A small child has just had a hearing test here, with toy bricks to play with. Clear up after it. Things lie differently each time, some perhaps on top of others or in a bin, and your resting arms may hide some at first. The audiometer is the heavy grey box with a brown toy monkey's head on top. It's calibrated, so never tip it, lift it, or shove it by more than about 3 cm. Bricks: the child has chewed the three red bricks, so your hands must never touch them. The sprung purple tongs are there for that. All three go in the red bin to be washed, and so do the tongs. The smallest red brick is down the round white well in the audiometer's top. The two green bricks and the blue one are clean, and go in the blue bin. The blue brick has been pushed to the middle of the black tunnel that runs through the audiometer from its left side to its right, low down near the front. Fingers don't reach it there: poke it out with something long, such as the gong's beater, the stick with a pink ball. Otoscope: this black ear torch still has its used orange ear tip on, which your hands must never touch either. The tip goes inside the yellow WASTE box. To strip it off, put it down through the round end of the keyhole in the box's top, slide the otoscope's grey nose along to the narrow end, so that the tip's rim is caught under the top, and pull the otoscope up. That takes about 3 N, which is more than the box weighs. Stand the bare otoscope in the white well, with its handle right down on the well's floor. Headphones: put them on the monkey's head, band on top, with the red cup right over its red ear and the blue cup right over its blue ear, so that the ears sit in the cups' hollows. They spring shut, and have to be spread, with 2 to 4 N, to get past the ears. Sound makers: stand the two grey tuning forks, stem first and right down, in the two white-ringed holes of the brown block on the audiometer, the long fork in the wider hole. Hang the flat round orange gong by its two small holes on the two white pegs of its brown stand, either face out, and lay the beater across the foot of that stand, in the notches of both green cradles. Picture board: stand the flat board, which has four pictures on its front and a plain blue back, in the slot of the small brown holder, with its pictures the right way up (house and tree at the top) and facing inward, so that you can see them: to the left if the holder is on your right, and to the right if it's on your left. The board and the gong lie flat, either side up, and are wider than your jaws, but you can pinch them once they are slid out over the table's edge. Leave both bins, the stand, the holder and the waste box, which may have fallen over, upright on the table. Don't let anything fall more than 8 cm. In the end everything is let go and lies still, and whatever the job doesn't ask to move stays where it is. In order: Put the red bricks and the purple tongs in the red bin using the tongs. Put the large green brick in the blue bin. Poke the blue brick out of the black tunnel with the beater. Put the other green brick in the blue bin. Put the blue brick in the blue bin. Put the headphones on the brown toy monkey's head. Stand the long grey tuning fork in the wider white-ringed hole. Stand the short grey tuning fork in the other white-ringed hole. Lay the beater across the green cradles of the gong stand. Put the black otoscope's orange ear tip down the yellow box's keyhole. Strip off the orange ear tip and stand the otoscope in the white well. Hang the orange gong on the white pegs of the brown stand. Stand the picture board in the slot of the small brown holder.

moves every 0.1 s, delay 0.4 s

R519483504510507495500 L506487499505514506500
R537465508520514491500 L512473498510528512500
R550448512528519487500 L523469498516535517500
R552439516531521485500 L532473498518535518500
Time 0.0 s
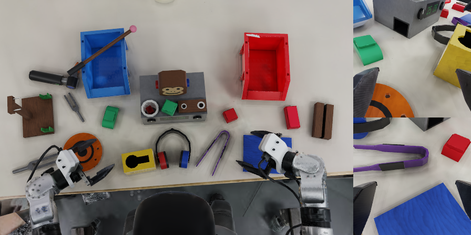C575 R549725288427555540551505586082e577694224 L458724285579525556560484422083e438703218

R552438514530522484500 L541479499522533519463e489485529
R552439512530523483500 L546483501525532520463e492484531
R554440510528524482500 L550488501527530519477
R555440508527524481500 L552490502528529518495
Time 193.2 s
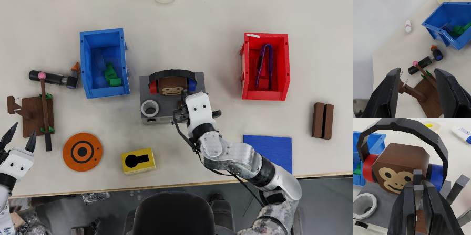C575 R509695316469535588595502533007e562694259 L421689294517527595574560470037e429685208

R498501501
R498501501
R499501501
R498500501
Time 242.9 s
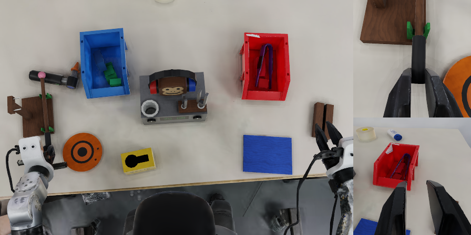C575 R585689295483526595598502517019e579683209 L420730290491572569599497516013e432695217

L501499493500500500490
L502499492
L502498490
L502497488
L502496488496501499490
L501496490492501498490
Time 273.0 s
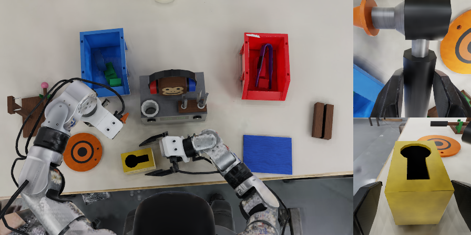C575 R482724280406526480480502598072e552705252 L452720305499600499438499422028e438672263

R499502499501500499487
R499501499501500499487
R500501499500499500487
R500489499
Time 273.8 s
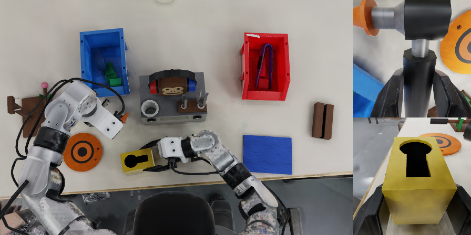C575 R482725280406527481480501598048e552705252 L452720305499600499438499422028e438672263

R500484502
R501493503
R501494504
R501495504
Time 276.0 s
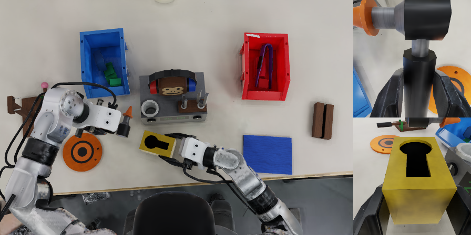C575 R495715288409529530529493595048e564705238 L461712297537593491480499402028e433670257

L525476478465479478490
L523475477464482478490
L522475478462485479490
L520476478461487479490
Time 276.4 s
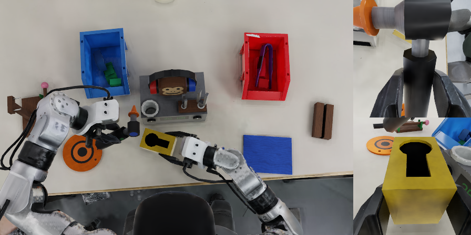C575 R496715289410529531530491595048e564705238 L471705290565574481508468406028e431669255

L518479480459489480490e501503501
L516483481458491481490e502506502
L514489483456494483490
L513494484456496485490
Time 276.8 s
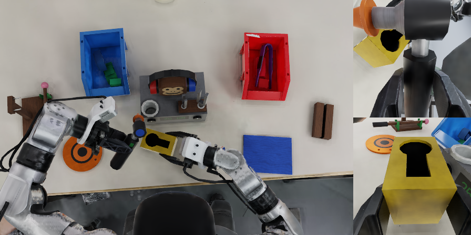C575 R496715289410529532530491595048e564705238 L479697282585545472515430431028e431669254

L508497490470497490490
L503498496485498495490
L500499499495499498490
L500501499497500499490
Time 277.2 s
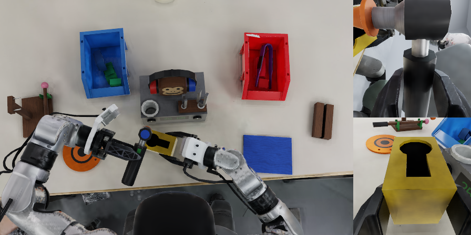C575 R496715289410529532530491595048e564705238 L485691276594512467502404473028e431672255

hold
hold
hold
hold
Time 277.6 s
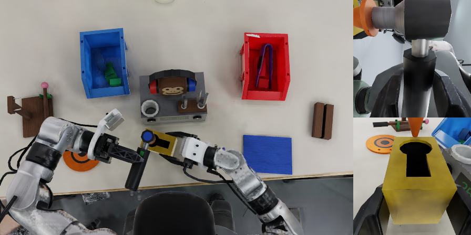C575 R496715289410529532530491595048e564705238 L486691274595501468498401490028e432674255

hold
hold
hold
hold
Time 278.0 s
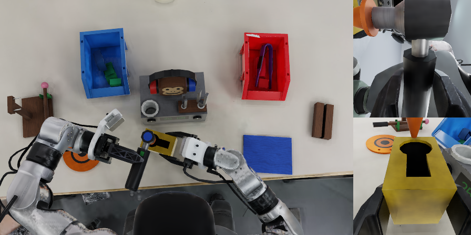C575 R496715289410529532530491595048e564705238 L486691274595500467497400491028e432674255

L500502501
L500505502500499499490
L500508502
L500510502502499500490
L500509502
L500509501502499500490
L500509501
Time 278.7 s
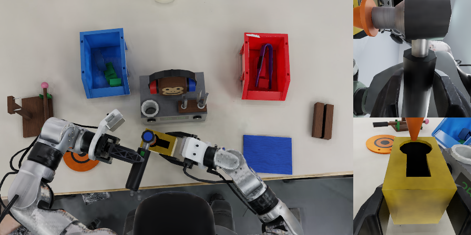C575 R496715289410529532530491595048e564705238 L486691274595498468495400493028e433675256

L500509501
L500508502
L500509501
L500509501
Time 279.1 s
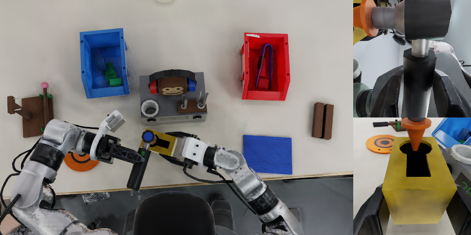C575 R496715289410529532530491595048e564705238 L486694275595497469494400492028e433676256

L500508501
L499508501
L499509500
L499508500
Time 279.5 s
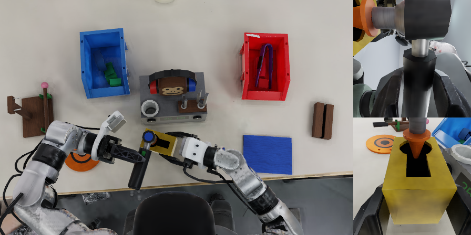C575 R496715289410529532530491595048e564705238 L487697275595497470494401492028e433678256

L500508500
L500509501
L500508501
L499505500
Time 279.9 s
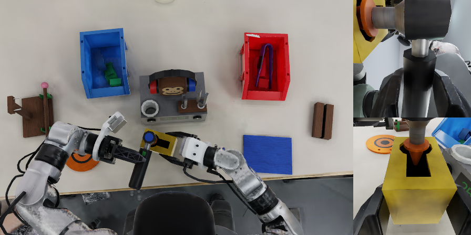C575 R496715289410529532530491595048e564705238 L487699276595497470494401492028e434679256

L499503500
L500502499
hold
hold
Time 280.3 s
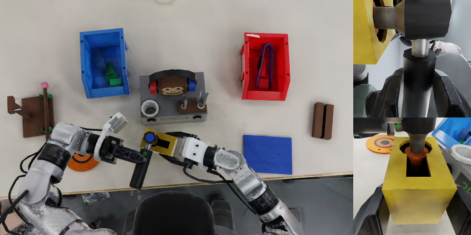C575 R496715289410529532530491595048e564705238 L487701276595497470494401491028e435680257

hold
hold
L502500499
L505500498
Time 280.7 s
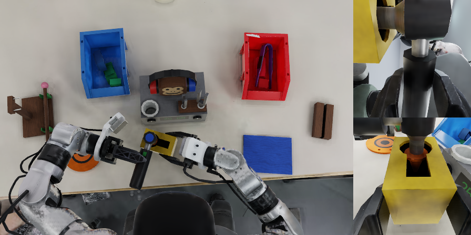C575 R496715289410529532530491595048e564705238 L487702276595497470495401491028e435680257

L505499498
L507497498
L508498498
L507497499
L507497499
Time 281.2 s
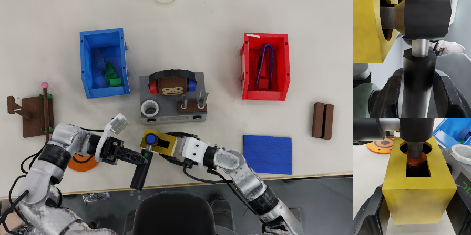C575 R496715289410529532530491595048e564705238 L488703275595499469496401491028e435681256

L508497498
L507497498
L507497498
L508497498500501499490
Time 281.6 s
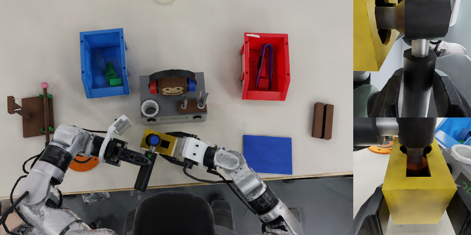C575 R496715289410529532530491595048e564705238 L490703275595499469496401491028e435681256

L507497498
L507497498
L508497498
L507497498
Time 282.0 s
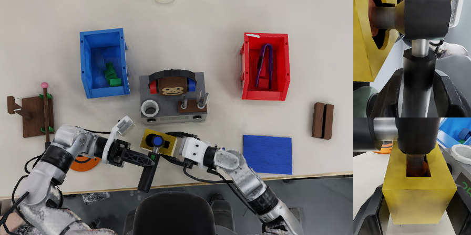C575 R496715289410529532530491595048e564705238 L492703274595500469497401490028e435682256

L504496499
L502496499
L502497499
L501497500
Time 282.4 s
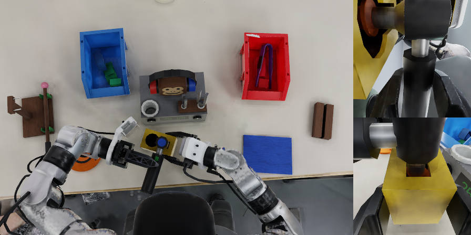C575 R496715289410529532530491595048e564705238 L494703273595500469497401490028e435682256

L501497500
L501498500
L501498500
hold
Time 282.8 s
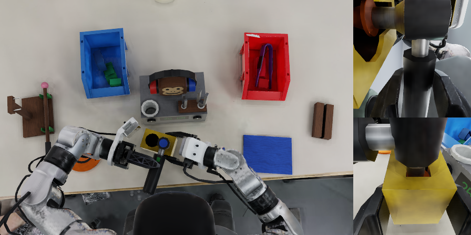C575 R496715289410529532530491595048e564705238 L494703273595500469496401490028e435683256

hold
hold
hold
L500497500
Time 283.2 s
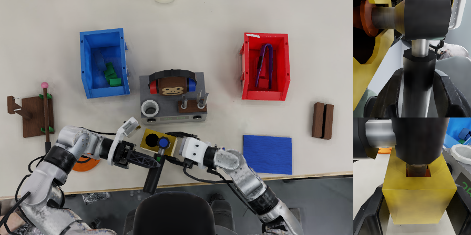C575 R496715289410529532530491595048e564705238 L495702273595499469496401491028e435683256

L500494499
L499491499
L499489500
L499487500
L499483499
R500502501 L499475499
R501503501 L499468498
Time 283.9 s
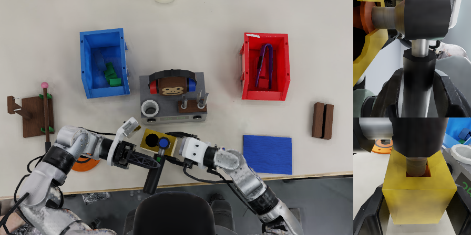C575 R496715289410529531530491595048e564705238 L495700272595499469496400491028e435682256

L499480498
L500489499
L500497501
L499498501
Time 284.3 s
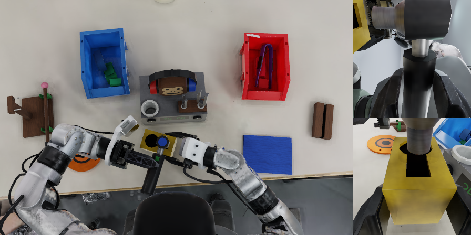C575 R496715289410529531530491595048e564705238 L494695272595499469496401491028e433679255

L499499501
L500499502
L500499501
hold
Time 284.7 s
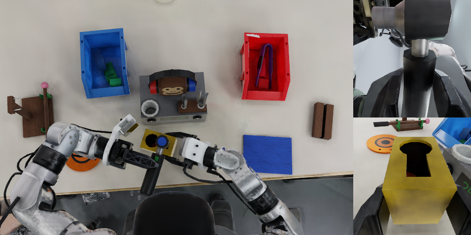C575 R496715289410530531530491595048e564705238 L494691272595498468495400491028e432677255

hold
hold
R491510486498491502490
R482521471496482504490
R467511471493476504490
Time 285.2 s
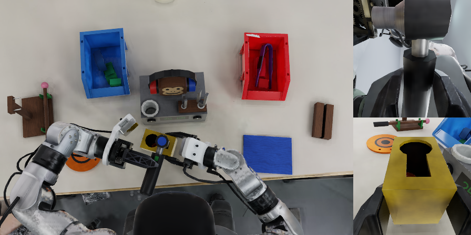C575 R496715289410530531530491595048e564705238 L494691272595499468495401491028e432677255

R457495478492475502490
R469492488494484500490
R488501491494493499490
R496500493497497501490 L501503499
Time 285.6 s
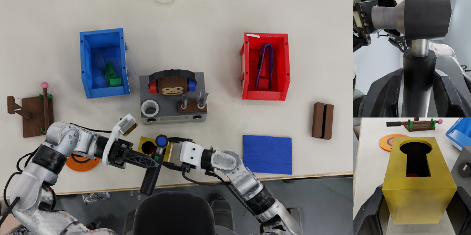C575 R492718284406528519518494598048e563706239 L494691272595498469495401491028e432677255

R497499496 L501502499
R497498496 L501502499
R497498496 L501502498
R498498497 L501502499
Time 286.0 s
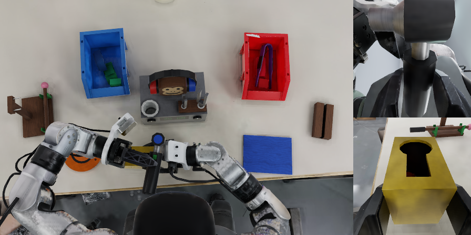C575 R483717281404528502502500600048e558706245 L494690272595498470495401490028e432677255

R498498498 L501502499
R498497498
R498501498500499501506
R497504497
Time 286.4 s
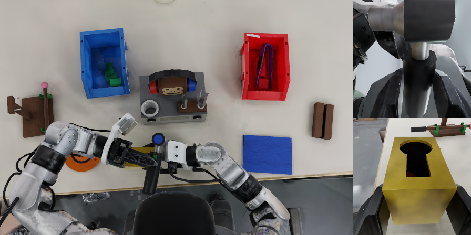C575 R483718280404528502502501600048e558706245 L494690272595498469495401490028e432677255

R497507498501498501490
R498509498
R499510499
R500511500
R501515500 L499498500
R501518500 L499498500
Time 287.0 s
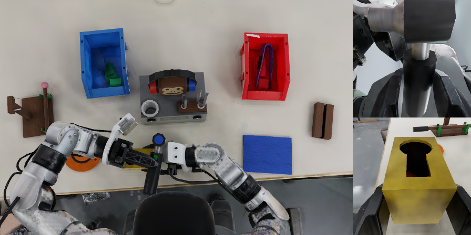C575 R483719279404527500500501600048e557706245 L494691272595499469496401490028e432677255

R501513500
R501507500
R502503499500500499516
R501503499499500499516
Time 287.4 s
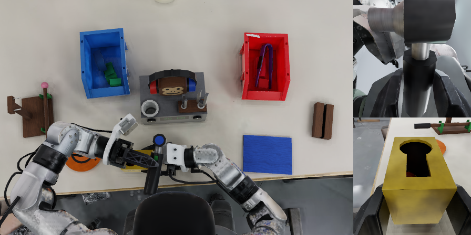C575 R482722279404526500500500600048e556707244 L494691272595499469496401491028e433677255

R501503499499500499511
R501503499
R501503499
R501503499
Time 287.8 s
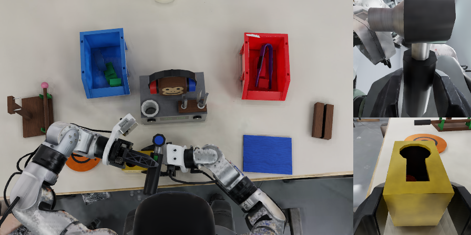C575 R482724279404526500500500600056e556708244 L494691272595499469496401491028e432677255

R501502500
hold
hold
R510493500
R520485500
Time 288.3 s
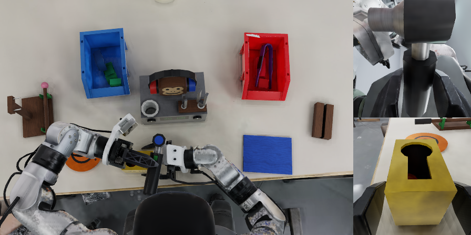C575 R482725279404527499500501600062e556707244 L494691272595499469496401491028e432677255

R526475501
R526471503
R517479503
R507487502
R502493503
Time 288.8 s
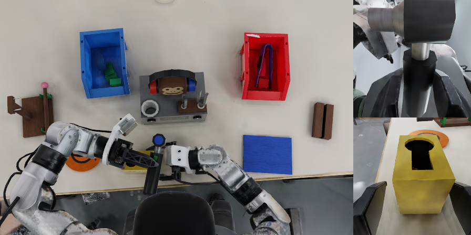C575 R486723278404529498499502600062e559706243 L494691272595499469496401491028e432677255

R502496503
R502497503
R502497503
R502497503
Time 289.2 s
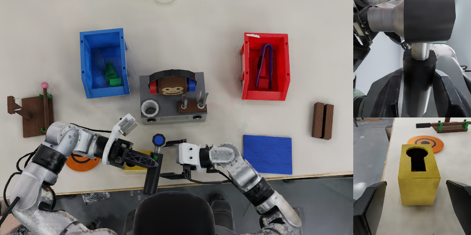C575 R491718278404528498499502600062e563704242 L494691272595499469496401491028e432677255

R501498502
hold
hold
hold
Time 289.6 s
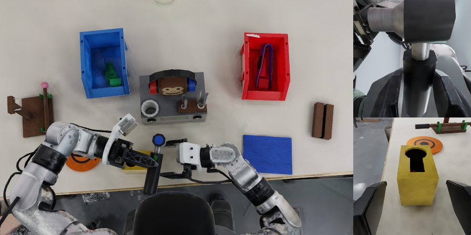C575 R492718279404527499499502600062e563704242 L494691272595499469496401491028e432677255

R523493505505507499500 L499501511514496500490
R546487510509514499500 L498502522528492501490
R560480513512519498500 L498503530538487502490
R559474516514520498500 L498503532539485503490
R561473517515522495500 L499501535539483503490
R562473517515523494500 L499499536539482504490e496510488
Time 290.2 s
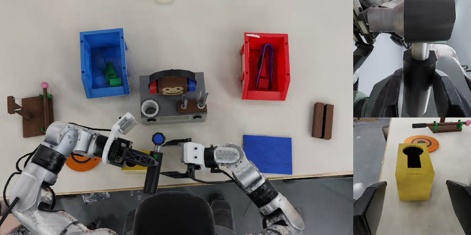C575 R497717280404529504504500600062e566703239 L494690274596501471496402482028e432677254

R563473517514523493500 L498498535536482504490e496512488
R564473517514524492500 L497496533533482505490
R566473516513525490500 L497494532531481505490
R568474515513526489500 L496496530530480505490
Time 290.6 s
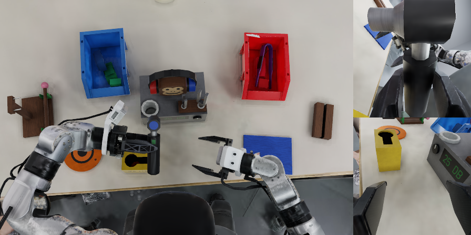C575 R519711284411532532529486595062e576695226 L493692284599513491506419442028e430677251

R569473515513526489500 L495496530529479505490
R570474514512526489500 L495495530529479505490
R573475513511528489500 L495495529528479505490
R574476511510528488500e497500491 L494497528527478505490
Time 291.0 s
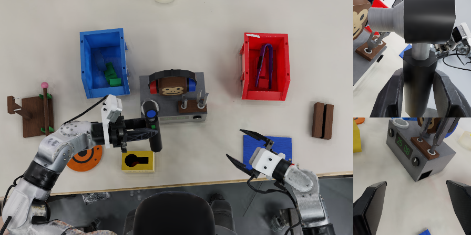C575 R541704288428534560552469580062e579688215 L493692295597517518524445420028e429680247

R575477509509529488500e498501495 L492500527526476506490
R576478507508530488500 L492502525526475506490
R553487504505520491500 L494501516518484505490
R529495500502511495500 L498500506509493503490
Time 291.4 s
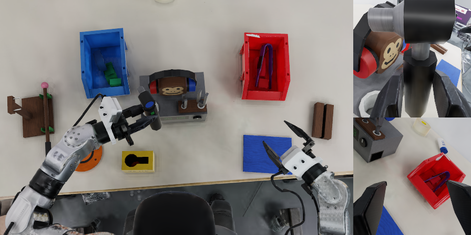C575 R564695292453531583568452556062e579685209 L491692305588513546547473416028e429685244

R513500499500505498500 L498500501503498502490
R508500499499503498500
R507501499499503499500
R507501499499502499500
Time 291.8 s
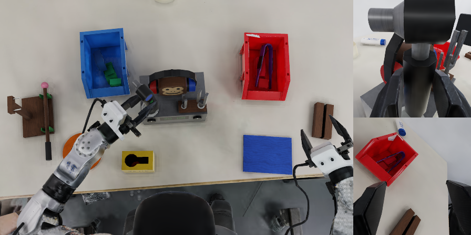C575 R583688295479526594574441532062e579685208 L490693312575503567567495426028e431691242

R505500499
R504501499
hold
hold
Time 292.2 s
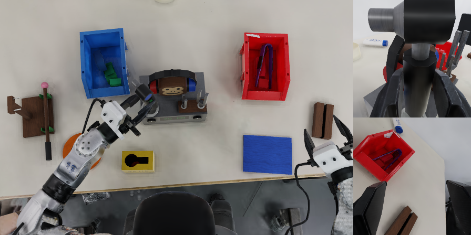C575 R584688295482526595574440531062e579685208 L489693313574503567567497426028e431691242

hold
hold
L500502500498500502490
L500505500496500504490
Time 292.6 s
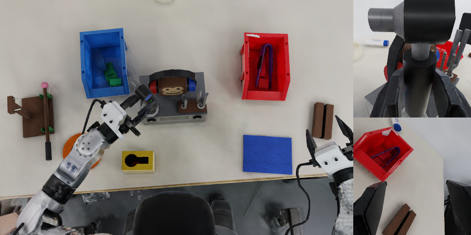C575 R586688295483526595574440530062e579685208 L489693313574503568568497426028e431691242

L500507500495500505490
L500506500494500504490
L500504500496500502490
hold
hold
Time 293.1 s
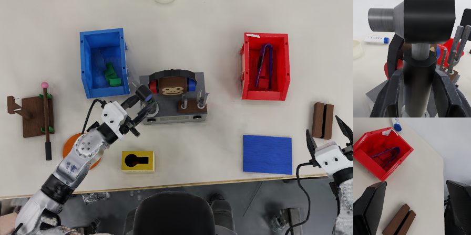C575 R586688295483526595574440530062e579685208 L489694312573507568568498427028e431690242

hold
hold
hold
hold
